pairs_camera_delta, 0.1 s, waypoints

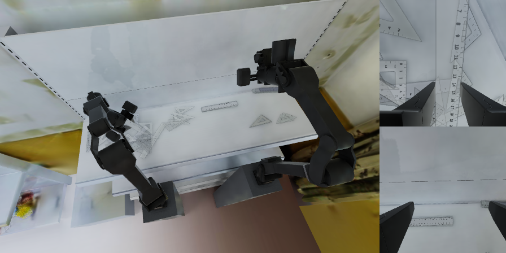R 257 -217 663, -15 -36 92, 98 -16 9, 86. L -288 -10 794, 24 18 95, 49 -87 4, 25. Camera 754, 0 -48 -87

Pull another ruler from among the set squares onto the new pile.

R: position x=+0 y=+0 z=+0 rotation rx=+0.1 ry=+0.0 rz=+0.0 | L: position x=+44 y=+16 z=-7 rotation rx=-3.1 ry=+3.4 rz=+11.5 grip=-5
